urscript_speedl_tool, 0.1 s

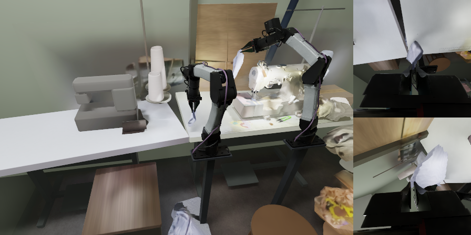R 393 348 1215, -63 50 59, 26 85 -45, 9. L 89 616 976, -1 98 17, 100 0 6, 9. Camera 767, -1 57 82, 100 1 0

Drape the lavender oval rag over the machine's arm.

speedl(in_tool([0.135, -0.019, -0.022, 0.04, 0.32, 0.11]), a=5) # right
rq_move(255) # right
speedl(in_tool([0.001, 0.098, -0.016, -0.08, -0.05, -0.42]), a=5) # left
rq_move(255) # left
